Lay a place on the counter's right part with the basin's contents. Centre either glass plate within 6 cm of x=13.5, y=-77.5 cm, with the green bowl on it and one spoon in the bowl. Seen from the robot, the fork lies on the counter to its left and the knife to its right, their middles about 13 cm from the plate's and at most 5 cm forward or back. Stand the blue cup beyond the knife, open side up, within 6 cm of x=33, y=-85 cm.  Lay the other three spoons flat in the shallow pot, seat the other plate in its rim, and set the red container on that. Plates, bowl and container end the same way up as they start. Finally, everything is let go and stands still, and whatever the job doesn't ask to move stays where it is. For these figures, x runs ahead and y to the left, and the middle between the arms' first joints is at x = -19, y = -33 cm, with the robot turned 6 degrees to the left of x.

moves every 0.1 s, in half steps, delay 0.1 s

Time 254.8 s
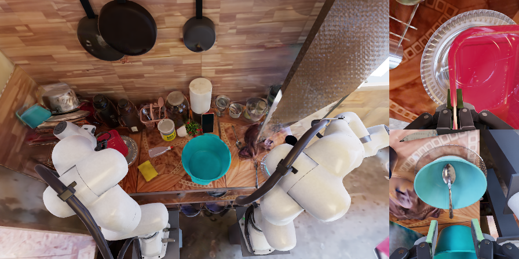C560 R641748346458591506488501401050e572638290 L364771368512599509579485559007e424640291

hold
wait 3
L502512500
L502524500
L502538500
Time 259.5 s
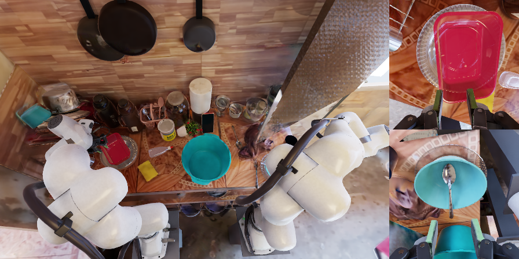C560 R641748346458591506488501401050e572638290 L369754367511599510579485560038e427638275

hold
hold
L496498499
hold
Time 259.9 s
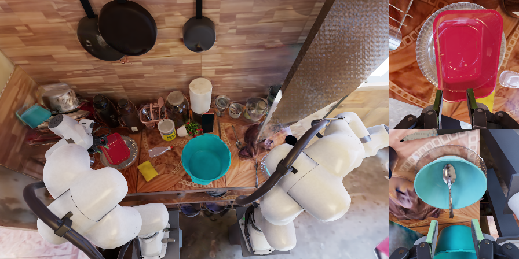C560 R641748346458591506488501401050e572638290 L370755367512599509579485560038e427638275

hold
hold
hold
hold
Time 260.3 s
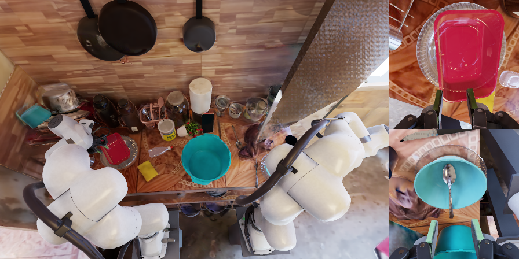C560 R641748346458591506488501401050e572638290 L369755366512599509579485560038e427638275

hold
hold
hold
hold
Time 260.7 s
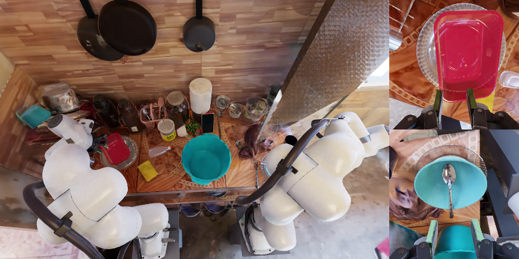C560 R641748346458591506488501401050e572638290 L369754367512599509579485560038e427638275

hold
hold
hold
hold
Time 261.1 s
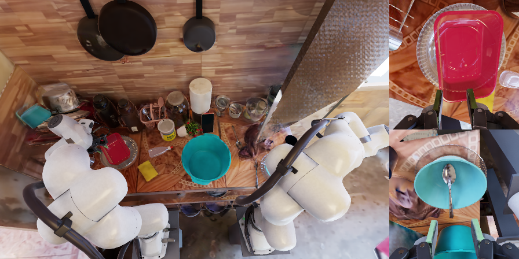C560 R641748346458591506488501401050e572638290 L369754367512599509579485560038e427638275

hold
hold
hold
hold
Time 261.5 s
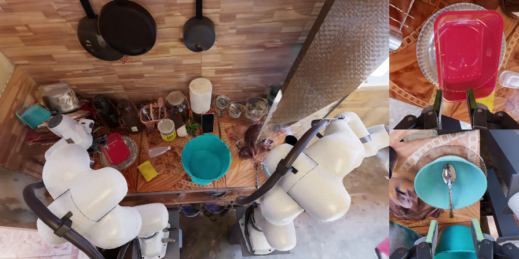C560 R641748346458591506488501401050e572638290 L369754367512599509579485560038e427638275

done
